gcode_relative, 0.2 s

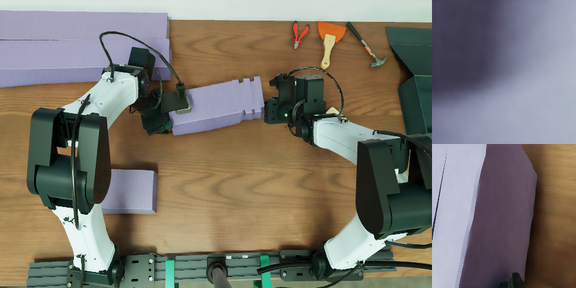R 430 -153 40, 54 39 -75, 20 -92 -34, 0. L 390 138 27, 3 -27 -96, -97 -23 3, 61. Camera 64 30 785, 32 -4 -95, -3 -100 4

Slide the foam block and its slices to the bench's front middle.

T1 G91 G1 X-21.1 Y-7.3 Z0.8 A-0.2 B0.0 C-0.7 S0.1
T2 G91 G1 X-17.5 Y-6.8 Z0.5 A0.1 B0.1 C-0.7 S61.9
